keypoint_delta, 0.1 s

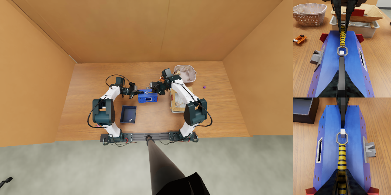R 60 760 333, -62 78 -3, -5 -1 100, 11. L -52 765 327, 94 34 5, 6 -2 -100, 6. Camera 896, 0 94 35, 100 0 0

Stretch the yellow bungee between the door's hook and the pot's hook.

R500502501501501509503502487 L500500500500500506500500494
